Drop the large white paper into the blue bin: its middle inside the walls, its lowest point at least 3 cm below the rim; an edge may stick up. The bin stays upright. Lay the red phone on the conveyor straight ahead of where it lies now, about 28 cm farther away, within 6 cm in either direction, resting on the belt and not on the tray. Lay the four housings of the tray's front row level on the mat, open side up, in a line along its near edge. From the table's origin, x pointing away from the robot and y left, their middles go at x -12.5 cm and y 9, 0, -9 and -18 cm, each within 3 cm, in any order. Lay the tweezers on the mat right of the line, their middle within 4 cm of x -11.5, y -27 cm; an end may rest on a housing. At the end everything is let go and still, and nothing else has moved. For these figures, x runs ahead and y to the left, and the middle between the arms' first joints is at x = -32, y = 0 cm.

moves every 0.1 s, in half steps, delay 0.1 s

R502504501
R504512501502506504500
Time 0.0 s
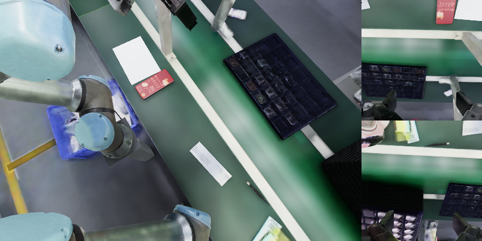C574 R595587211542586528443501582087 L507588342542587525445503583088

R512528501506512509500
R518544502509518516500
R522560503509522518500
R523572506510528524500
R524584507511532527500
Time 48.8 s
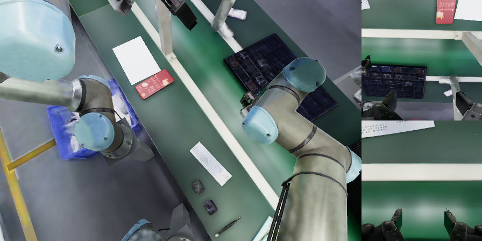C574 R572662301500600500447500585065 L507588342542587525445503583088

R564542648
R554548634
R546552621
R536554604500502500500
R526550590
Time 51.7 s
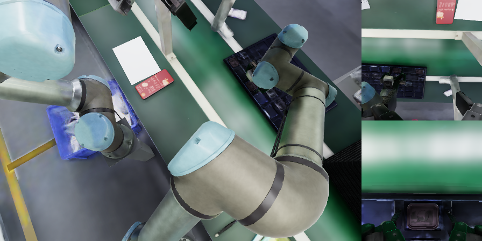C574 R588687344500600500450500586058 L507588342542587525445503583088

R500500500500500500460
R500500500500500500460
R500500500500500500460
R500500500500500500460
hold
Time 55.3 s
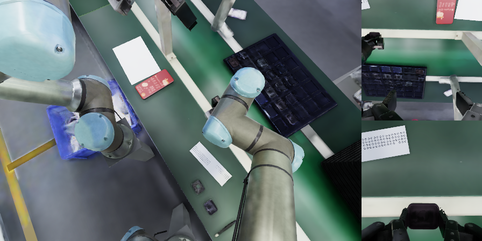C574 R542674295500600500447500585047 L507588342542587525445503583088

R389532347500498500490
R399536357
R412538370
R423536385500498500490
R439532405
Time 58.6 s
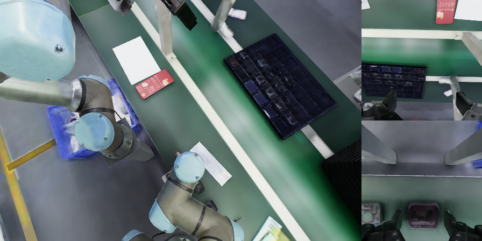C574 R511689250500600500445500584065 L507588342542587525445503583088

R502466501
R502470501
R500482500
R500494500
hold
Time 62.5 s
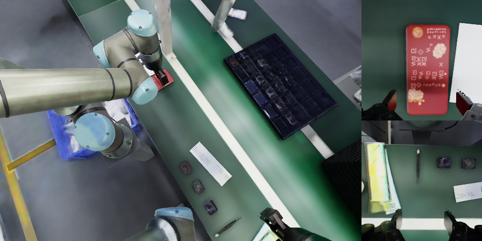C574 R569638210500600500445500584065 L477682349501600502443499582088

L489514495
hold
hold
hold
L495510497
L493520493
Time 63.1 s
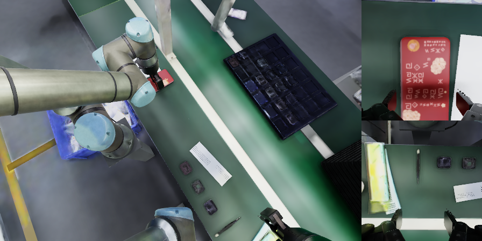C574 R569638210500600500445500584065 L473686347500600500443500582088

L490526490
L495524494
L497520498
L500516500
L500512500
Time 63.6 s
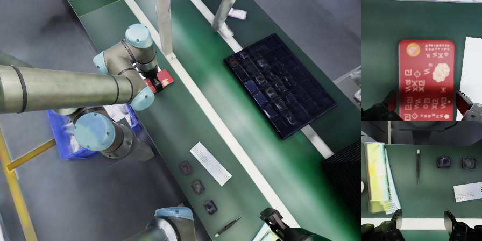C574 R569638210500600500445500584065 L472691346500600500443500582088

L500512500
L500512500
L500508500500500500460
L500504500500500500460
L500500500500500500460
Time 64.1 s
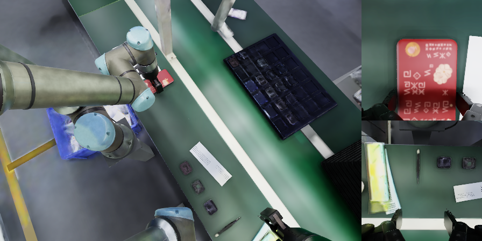C574 R569638210500600500445500584065 L472693346500600500443500582085

L500500500500500500460
L500500500500500500460
L500500500500500500460
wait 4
L500488500
L500476500
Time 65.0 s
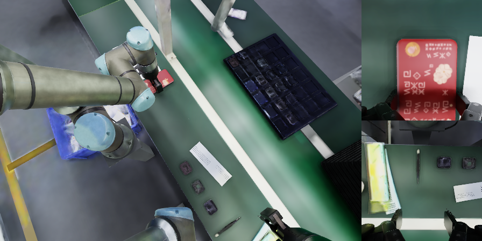C574 R569638210500600500445500584065 L472693346500600500443500582083

L502466501
L503466502
L503464502
L502472501
L502484501
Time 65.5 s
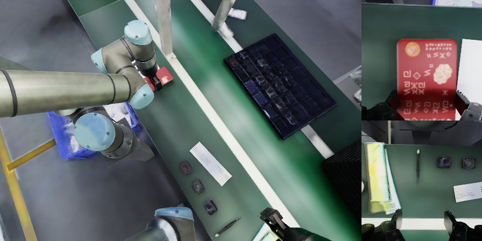C574 R569638210500600500445500584065 L472687346499600500443500582083

L502496501
hold
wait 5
L513496509
L548486533
L599478565
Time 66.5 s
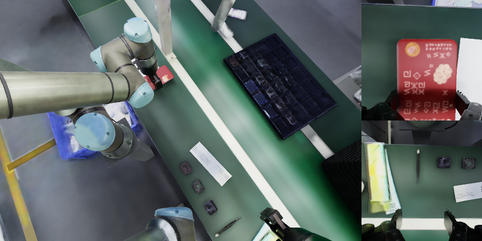C574 R569638210500600500445500584065 L474685347500600500443500582083

L645478593
L674488611
L688504618
L686522614
L667536599
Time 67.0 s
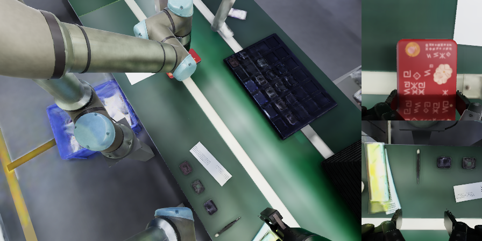C574 R569638210500600500445500584065 L509682370500600500443500582083

L634540577
L584532547
L537516520
L507506504
hold
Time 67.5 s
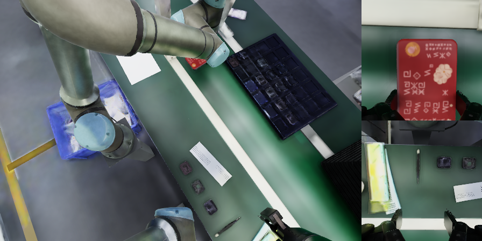C574 R569638210500600500445500584065 L531688383500600500443500582083

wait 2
L498508499
L498516499
L500522500
L498524499
L498524499
L498524499
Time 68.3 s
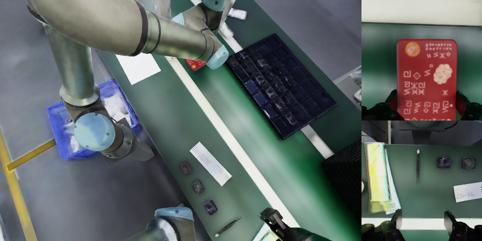C574 R569638210500600500445500584065 L531692383500600500443500582083

L500516500500500500514
L498508499500500500505
L498502499500500500505
hold
hold
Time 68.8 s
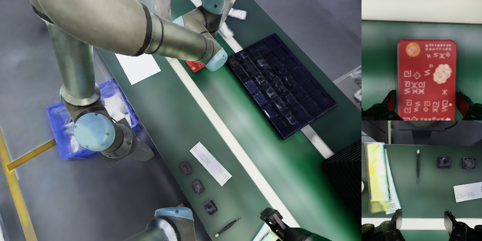C574 R569638210500600500445500584065 L531694383500600500443500582088

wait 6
L500488500
L500476500
L500466500
L502464501
L502462501
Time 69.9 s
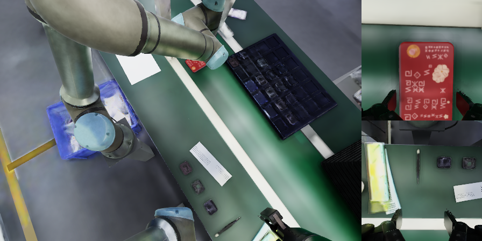C574 R569638210500600500445500584065 L531691383500600500443500582088

L502462501
L502462501
L502468501
L502478501
L502490501
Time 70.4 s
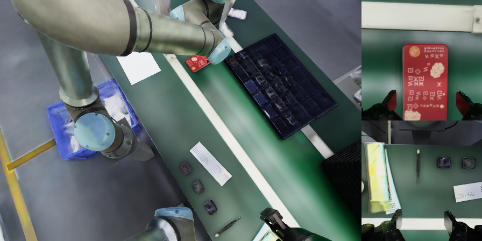C574 R569638210500600500445500584065 L531684383500600500443500582088

L502496501
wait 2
L524494500
L583490496500504500500
L654484486500508500500
L696484471500510500500
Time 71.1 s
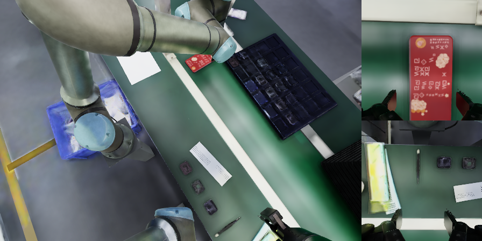C574 R569638210500600500445500584065 L540681383500600500444500583088

L688486461500510500500
L635494466500508500500
L564500481
L516504494
L498504499
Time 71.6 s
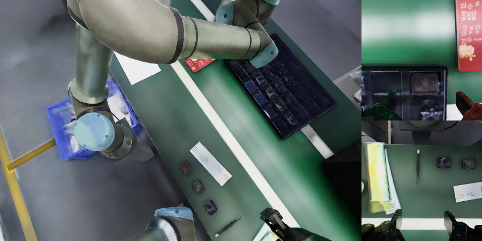C574 R569638210500600500445500584065 L571679377500600500449500586088

hold
hold
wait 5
L498512499500500500479
L497522498500500500479
L495530497499500502479
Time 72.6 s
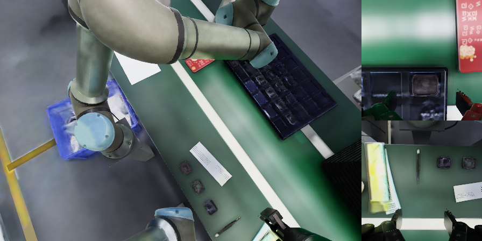C574 R569638210500600500445500584065 L570680376500600500449500586080

L495528497500500500495
L495526497
L497516498
L500514500
L500514500
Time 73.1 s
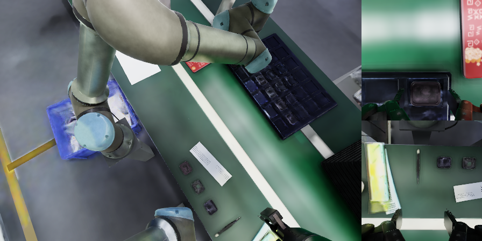C574 R569638210500600500445500584065 L569686376500600500449500586067

L500516500
L500510500500502500460
L500504500500502500460
L500500500500502500460
L500500500500500500460
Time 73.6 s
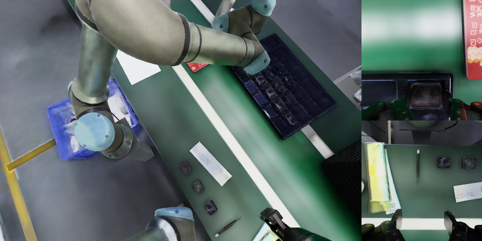C574 R569638210500600500445500584065 L569688376500600500450500586049

L500498500500500500460
L500498500500500500460
L500498500500500500460
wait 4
L502486501
L502474501
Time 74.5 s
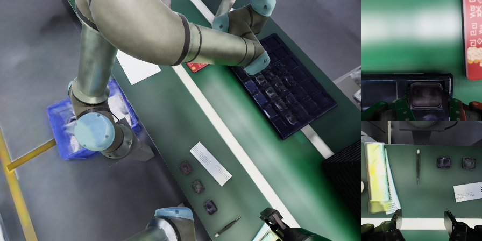C574 R569638210500600500445500584065 L569688376500600500450500586048

L502466501
L500466500
L500470500
L500482500
L500494500
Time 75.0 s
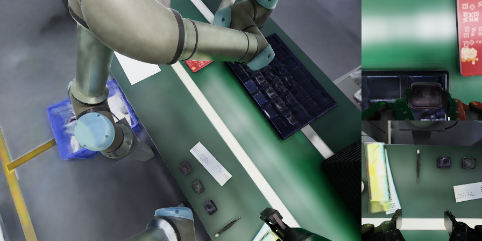C574 R569638210500600500445500584065 L569681376500600500450500586048

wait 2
L502496487
L504488447
L507476391
L501468334500498500490
L486462292
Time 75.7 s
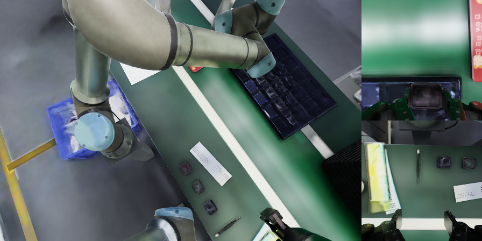C574 R569638210500600500445500584065 L570678364500600500450500586048

L462464261
L433468246500498500490
L401476247
L372488258500496500490
L348502286
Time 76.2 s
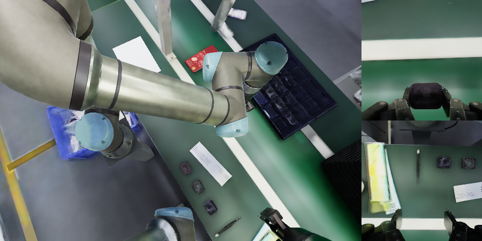C574 R569638210500600500445500584065 L556671310500600500448500585048

L331518318
L325532355500498500490
L330544391
L345552426500496500490
L367552453
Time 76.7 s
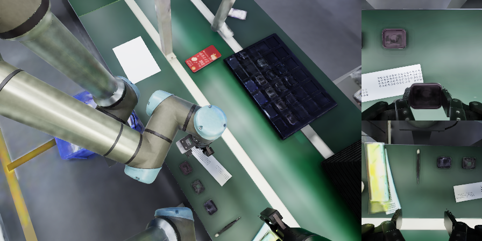C574 R569638210500600500445500584065 L519677274500600500446500584048

L393550473
L421540485
L451528493
L479512498
L496504499
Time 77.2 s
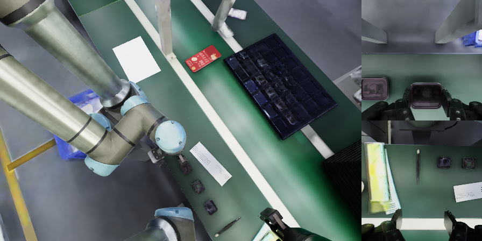C574 R569638210500600500445500584065 L499686269500600500446500584048

hold
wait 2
L500508500
L500516500
L499522502
L497522501
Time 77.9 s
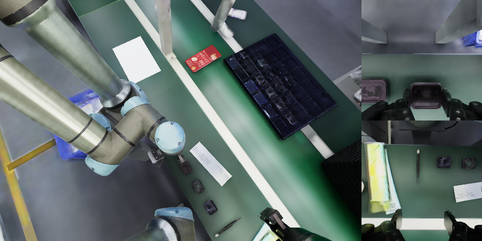C574 R569638210500600500445500584065 L499687269500600500445500584048

L497516501
L499510502500498500519
L499502502500498500519
L499502502500500500519
L499502502500500500513
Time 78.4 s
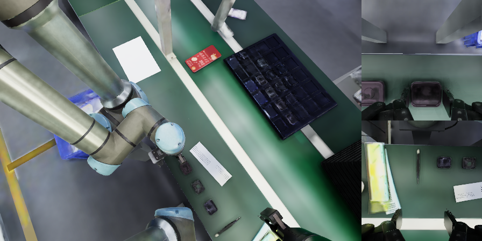C574 R569638210500600500445500584065 L499690269500600500445500583059

L499502502
hold
hold
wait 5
L500488500
L500476500
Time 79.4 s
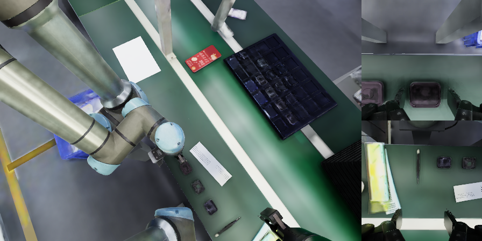C574 R569638210500600500445500584066 L499690269500600500445500583066

L501464498
L501464498
L501468498
L501482498
L501494498
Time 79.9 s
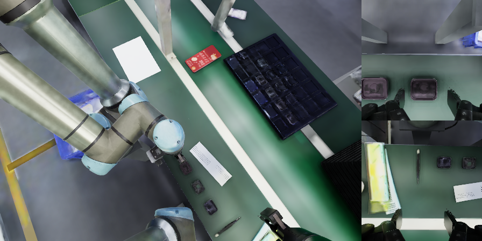C574 R569638210500600500445500584066 L499683269500600500445500583066

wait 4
L501498506
L503498521500494500500
L504496544500486500500
L504492568500478500500
L499490591500472500500
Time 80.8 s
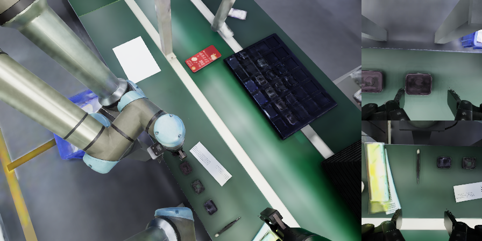C574 R569638210500600500445500584066 L499683274500600500441500580066

L492488608500468500500
L480488619500462500500
L468486626500460500500
L452486627500456500500
L439484625498456499500
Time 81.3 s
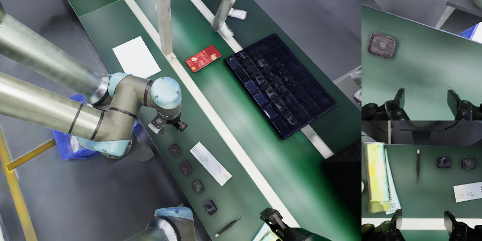C574 R569638210500600500445500584066 L495680299500600501421499561066

L426484619498456499500
L419484609500458500500
L414486594500460500500
L413488579500464500500
L418490563500468500500
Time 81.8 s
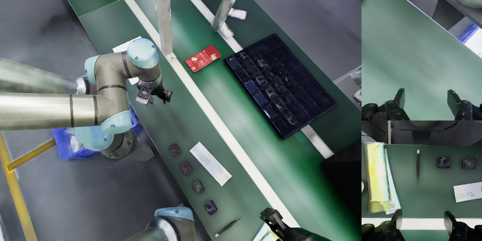C574 R569638210500600500445500584066 L477677324500600500405500532066

L430490547500474500500
L446492533500480500500
L465494520501488498500
L486496510
L496498502
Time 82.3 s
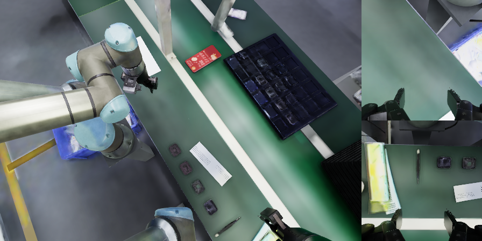C574 R569638210500600500445500584066 L464676333500600500401500515066

hold
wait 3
L503498507499498502500
L504490527499490502500
L508482559499480502500
L507478592502470501500
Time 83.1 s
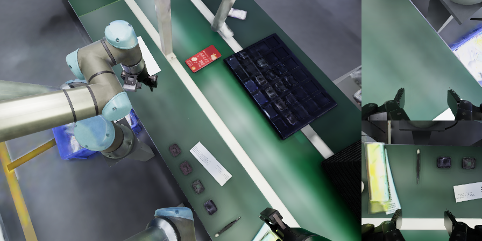C574 R569638210500600500445500584066 L465675336499600500401499512066

L502484622501464503500
L489494645499458504500
L473510661499456504500
L455526665499456504500
L439538657499460504500
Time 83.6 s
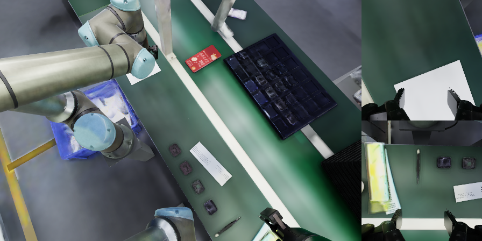C574 R569638210500600500445500584066 L462674365497600499402497481066

L431544637498464503500
L435542606499472502500
L454530568500482500500
L479514531500492500500
L496504509
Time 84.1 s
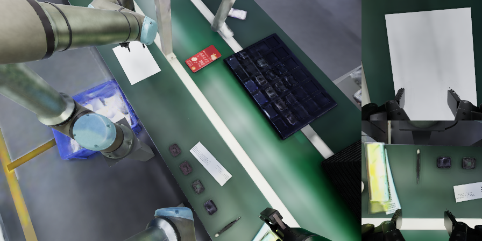C574 R569638210500600500445500584066 L449682390495600498409495460066

hold
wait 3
L510506507500500500494
L518512510502500501494
L521514512502500501494
L520512509500498500493
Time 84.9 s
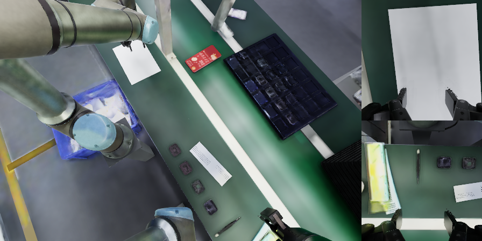C574 R569638210500600500445500584066 L451683392495600498409495459060

L518512510500498500493
L518512510500498500493
L514512507
L514510507500500500494
L514508507500500500494
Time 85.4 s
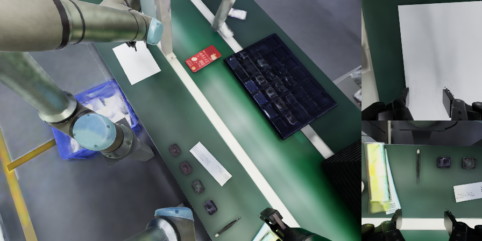C574 R569638210500600500445500584066 L455686394495600498409494458053

L513508506500500500494
L511506505
L509506504
L508506506
L507506504
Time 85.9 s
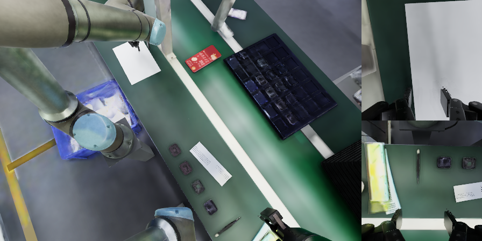C574 R569638210500600500445500584066 L457688395495600498409494458047

L505506503
L502506501
L500508500
L498508499
L499508497
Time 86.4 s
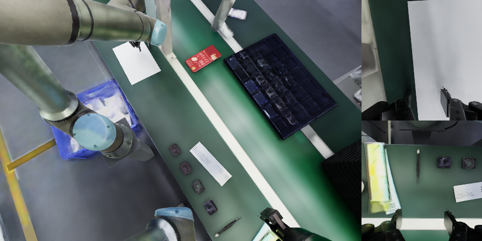C574 R569638210500600500445500584066 L458689395495600498409494458047

L499506497
L499506497
L500506500
L500508500
L500506500
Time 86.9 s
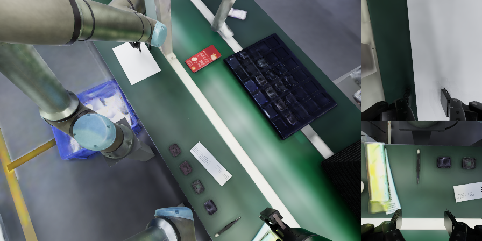C574 R569638210500600500445500584066 L458690395495600498409494458047

L500506500
L499506497
L499508497
L499506497
L500506500
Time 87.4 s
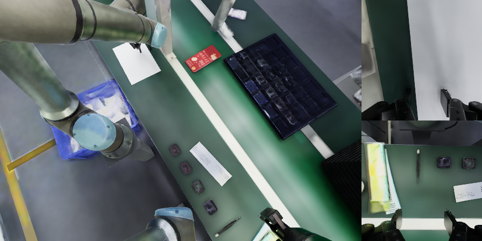C574 R569638210500600500445500584066 L458691395495600498409494458047

L498502499
L498502499
L500500500
L500500500
L498490499
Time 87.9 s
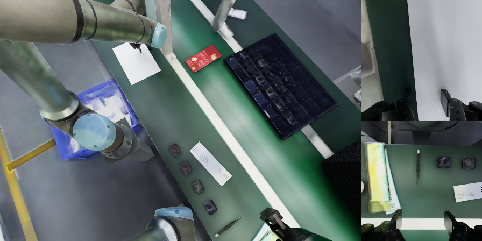C574 R569638210500600500445500584066 L458691395495600498409494458047

L500490500
L500492500
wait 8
L498500499
L498504499
L497506498499498502500
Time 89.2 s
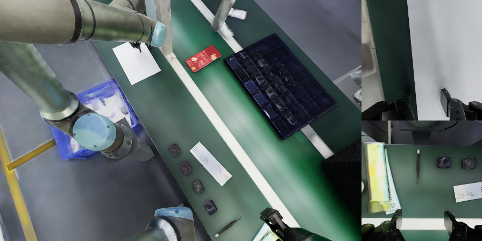C574 R569638210500600500445500584066 L458690395495600498409494458047

L498506496
L498504496
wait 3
L498504499
L498504499
hold
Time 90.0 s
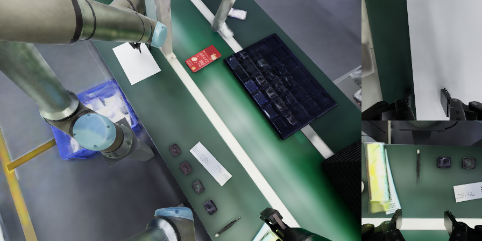C574 R569638210500600500445500584066 L458691395494600498410494458047

hold
hold
hold
hold
L500502500
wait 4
L498500499
L498498499
L497498498
L495498497
L492498494
